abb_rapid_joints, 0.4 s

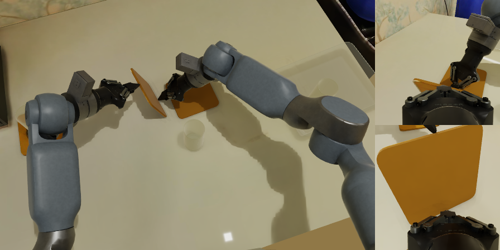R joints 1 80 -46 39 25 -15 -49, 633 75 9, 12 61 -79, 98 -18 1, 0. L joints 34 -65 -22 -84 8 36 65, 617 133 148, 47 -64 -60, -81 -58 -1, 0. Camera 128 82 976, 38 -8 -92, -20 -98 0
T_ROB_R: MoveAbsJ [1.1,80.3,-45.7,38.6,25.4,-15.5,-48.8], vmax, fine, tool0;
T_ROB_R: g_MoveTo 0.0;
T_ROB_L: MoveAbsJ [33.9,-65.3,-21.8,-83.6,8.0,36.2,64.9], vmax, fine, tool0;
T_ROB_L: g_MoveTo 0.0;

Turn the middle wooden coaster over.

T_ROB_R: MoveAbsJ [1.5,80.4,-47.6,38.2,27.3,-15.0,-48.5], vmax, fine, tool0;
T_ROB_L: MoveAbsJ [32.0,-68.0,-19.2,-82.7,9.4,38.4,63.5], vmax, fine, tool0;
